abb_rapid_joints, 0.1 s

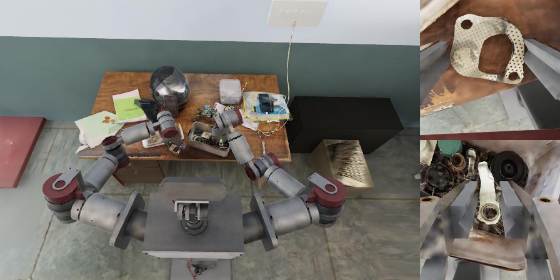R joints 160 -111 -87 -50 -21 105 28, 474 -109 89, 31 -9 -95, -5 -100 8, 20. L joints 18 90 -21 -57 -62 90 -49, 451 157 27, 7 -2 -100, -31 -95 0, 66. Camera -179 -34 1234, 50 -1 -87, 1 -100 2
T_ROB_R: MoveAbsJ [160.2,-110.7,-87.1,-49.6,-20.9,104.9,27.9], vmax, fine, tool0;
T_ROB_R: g_MoveTo 20.5;
T_ROB_L: MoveAbsJ [18.5,89.6,-21.2,-56.7,-61.8,89.7,-49.3], vmax, fine, tool0;
T_ROB_L: g_MoveTo 65.8;

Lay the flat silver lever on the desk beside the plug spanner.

T_ROB_R: MoveAbsJ [155.5,-103.4,-87.9,-69.0,-12.2,115.0,16.4], vmax, fine, tool0;
T_ROB_R: g_MoveTo 0.0;
T_ROB_L: MoveAbsJ [16.6,84.6,-23.1,-54.7,-62.9,89.4,-42.8], vmax, fine, tool0;
T_ROB_L: g_MoveTo 55.0;
